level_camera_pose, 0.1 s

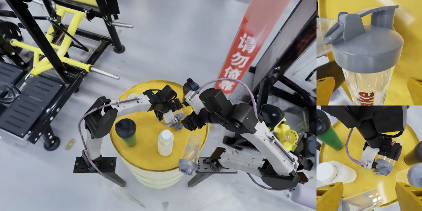R 126 676 341, -50 75 42, 65 0 76, 66. L 76 903 465, 47 87 16, -81 50 -32, 93. Camera 986, 0 87 49, 100 0 0
R531669335450575542565500576066 L519726366547587516419550468093

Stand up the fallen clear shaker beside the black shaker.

R531669335450575542565500576067 L520729367548587516419550468094
